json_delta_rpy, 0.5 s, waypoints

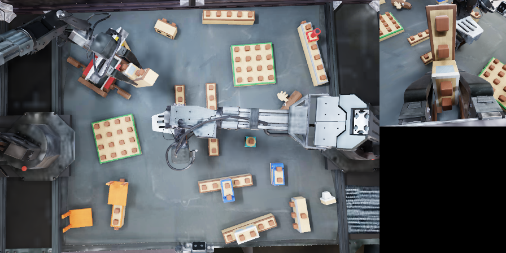R 62 46 14, 0 0 -100, 1 -100 0, 43. L 178 156 120, -50 -72 -49, -85 53 9, 31. Camera -8 15 856, 7 1 -100, -3 -100 -1

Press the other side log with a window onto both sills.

{"right": {"position": {"x": -16.0, "y": -8.6, "z": 34.8}, "rotation": {"roll": -0.1, "pitch": 0.0, "yaw": -3.2}, "grip": 0.69}, "left": {"position": {"x": -3.8, "y": -15.0, "z": 5.5}, "rotation": {"roll": 21.4, "pitch": 10.2, "yaw": 13.1}, "grip": 0.00}}
